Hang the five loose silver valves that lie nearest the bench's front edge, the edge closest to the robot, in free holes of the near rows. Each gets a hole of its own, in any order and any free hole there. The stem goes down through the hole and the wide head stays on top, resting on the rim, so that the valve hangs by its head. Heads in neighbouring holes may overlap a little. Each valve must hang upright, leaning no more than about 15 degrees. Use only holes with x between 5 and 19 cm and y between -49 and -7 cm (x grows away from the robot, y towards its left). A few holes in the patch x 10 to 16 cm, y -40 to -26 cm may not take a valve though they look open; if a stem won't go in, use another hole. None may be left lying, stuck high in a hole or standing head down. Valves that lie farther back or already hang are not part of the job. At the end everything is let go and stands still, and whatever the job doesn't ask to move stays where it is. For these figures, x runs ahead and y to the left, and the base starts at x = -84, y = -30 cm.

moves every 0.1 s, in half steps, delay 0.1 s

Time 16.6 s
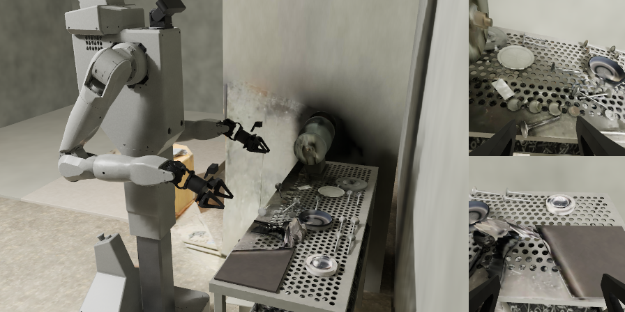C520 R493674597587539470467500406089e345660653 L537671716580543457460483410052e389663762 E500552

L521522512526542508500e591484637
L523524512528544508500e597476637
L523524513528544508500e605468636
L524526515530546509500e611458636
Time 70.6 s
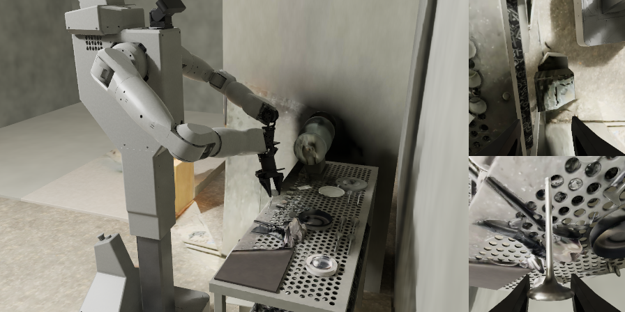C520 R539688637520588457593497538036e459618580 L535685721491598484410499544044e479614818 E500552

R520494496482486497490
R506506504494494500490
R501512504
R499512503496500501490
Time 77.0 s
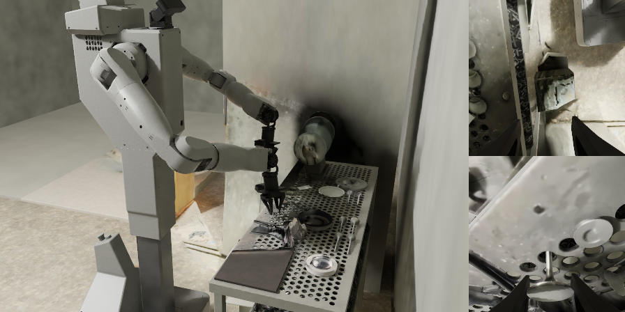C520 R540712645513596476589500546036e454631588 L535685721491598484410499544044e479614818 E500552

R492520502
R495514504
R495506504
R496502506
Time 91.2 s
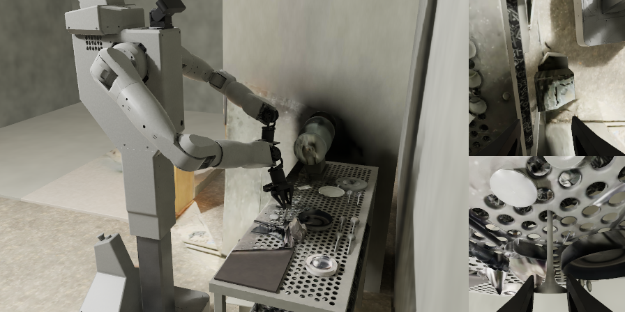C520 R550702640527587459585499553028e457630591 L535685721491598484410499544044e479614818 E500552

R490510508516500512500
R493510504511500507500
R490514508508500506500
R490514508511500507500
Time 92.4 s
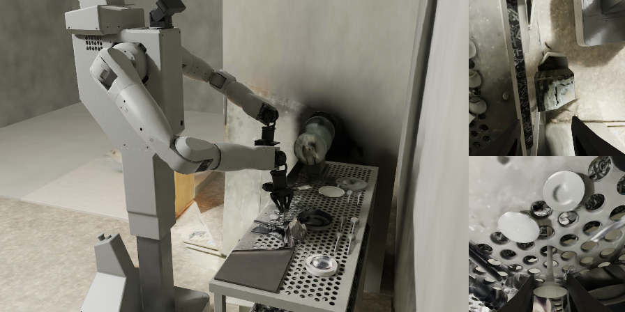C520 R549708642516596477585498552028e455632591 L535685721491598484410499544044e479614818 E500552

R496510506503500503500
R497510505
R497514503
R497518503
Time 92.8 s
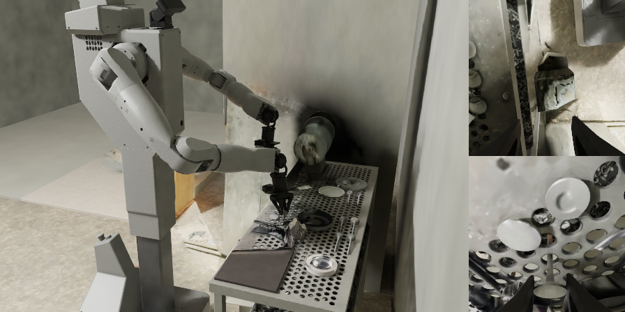C520 R548711642514597478585499552028e455633592 L535685721491598484410499544044e479614818 E500552

R497518503
R497516503
R499510503
R499504503
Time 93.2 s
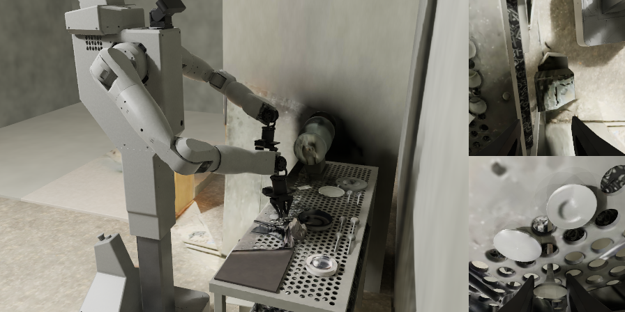C520 R548713642514597479586499552028e455633593 L535685721491598484410499544044e480614818 E500552

hold
hold
hold
R501498504
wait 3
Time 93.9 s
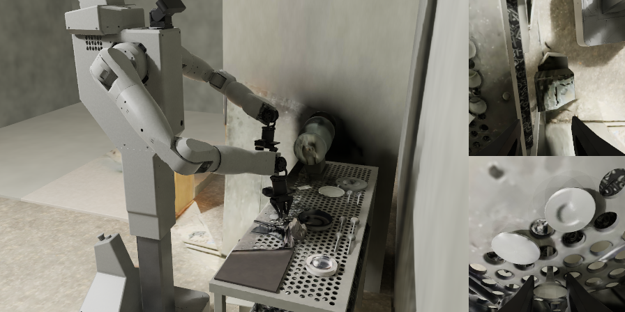C520 R548713642514597479585499552028e455634593 L535685721491598484410499544044e480614818 E500552

hold
hold
R500498500500500500514
R500498500500500500513
R500498500500500500509
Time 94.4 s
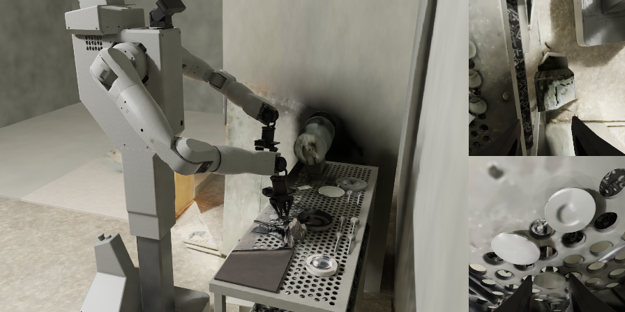C520 R548714642514597479585499552040e455634593 L535685721491598484410499544044e480614818 E500552

hold
hold
hold
R498460501
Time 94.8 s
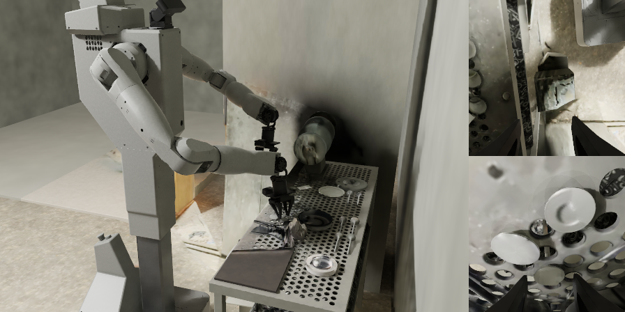C520 R548714642514597479585499552040e455633593 L535685721491598484410499544044e479614818 E500552

R498424501
R480406496504504501500
R470400480506512498500
R450428468507516502500
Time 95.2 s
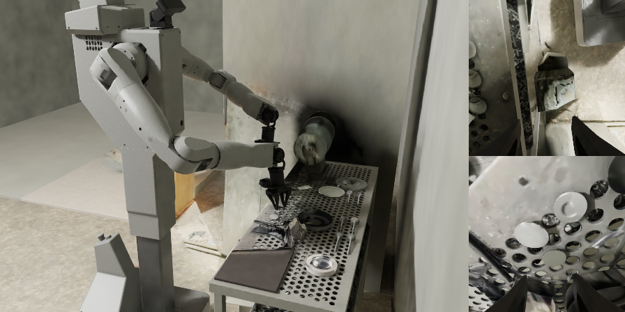C520 R544702644512597480586500551040e453631588 L535685721491598484410499544044e479614818 E500552

R436460470509516503500
R429476475510516505500
R421480477508516506500
R425476476510518505500e456478443
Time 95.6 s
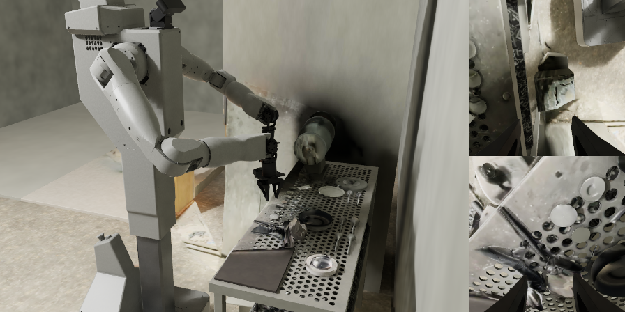C520 R531693639508599486592499540040e445628576 L535685721491598484410499544044e479614818 E500552

R431472476510518505500e458470442
R440464469507516502500
R438464472509516501500
R438468478509516503500
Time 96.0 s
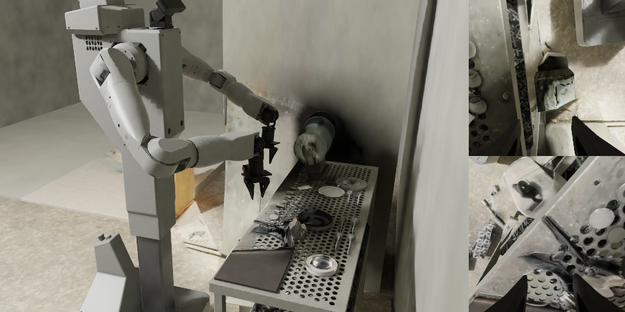C520 R520688636505600492595498531040e437626568 L535685721491598484410499544044e479614818 E500552

R452486482506510504500e470476466
R460490486503508503500e479472469
R466484486503508501500
R475474489504508501500
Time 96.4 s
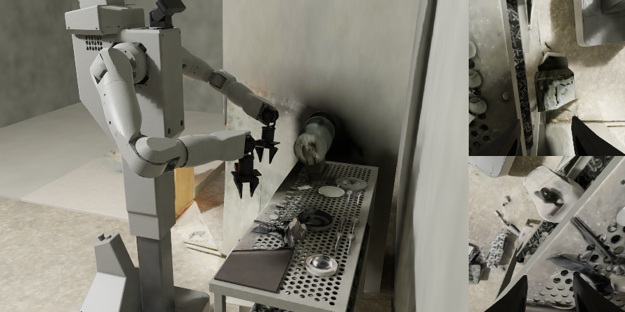C520 R509686633500600496597501524040e430623562 L535685721491598484410499544044e479614818 E500552

R479480488504508501500
R480488490503506501500
R479492494503504501500e490478482
R481490494503504501500e492476482
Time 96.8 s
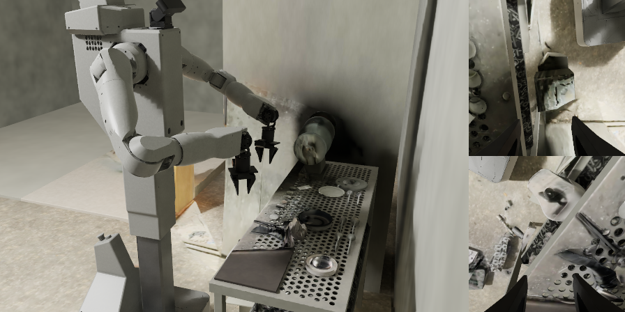C520 R505683632500600499598500519040e427621558 L535685721491598484410499544044e479614818 E500552

R486486490500504500500
R492482490502506499500
R491486492
R492490496
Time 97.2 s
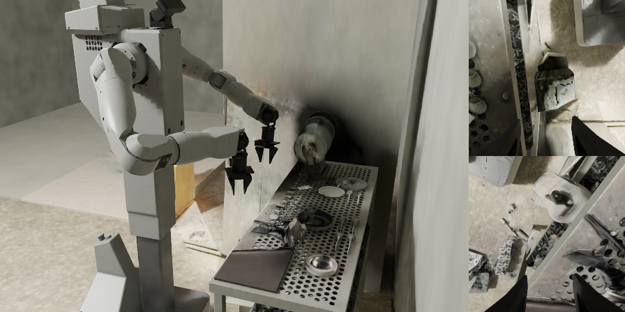C520 R503682631500600500598500517040e425619556 L535685721491598484410499544044e479614818 E500552

R497492497
R497494499
R497494499
R497494499
R499496498
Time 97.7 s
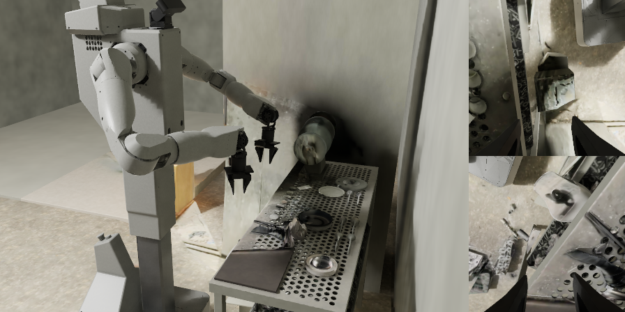C520 R502682631500600500599500517040e425619556 L535685721491598484410499544044e479614818 E500552

R500496500
R500496500
R500496500
hold
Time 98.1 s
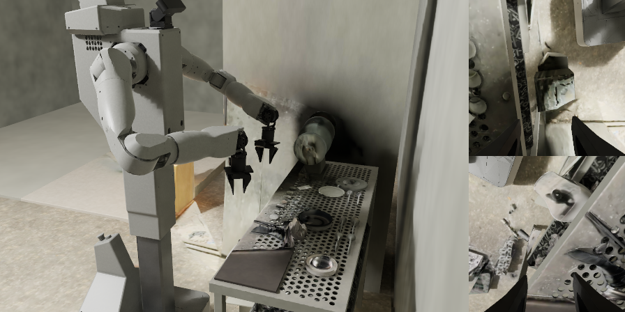C520 R502682631500600500599500517040e425618556 L535685721491598484410499544044e479614818 E500552

hold
hold
hold
hold
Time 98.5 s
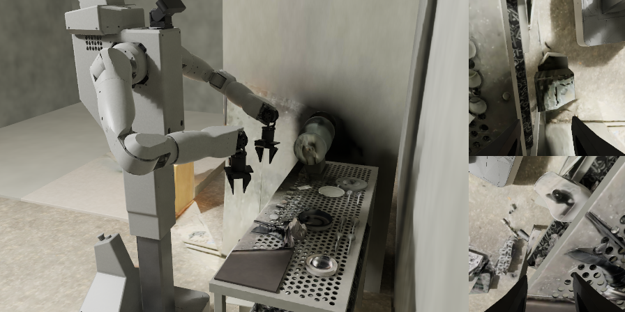C520 R502682631500600500599500517040e425618556 L535685721491598484410499544044e479614818 E500552

hold
hold
hold
hold
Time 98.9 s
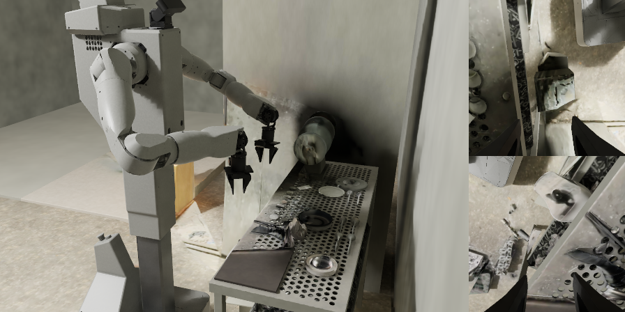C520 R502682631500600500599500517040e425618556 L535685721491598484410499544044e479614818 E500552

done
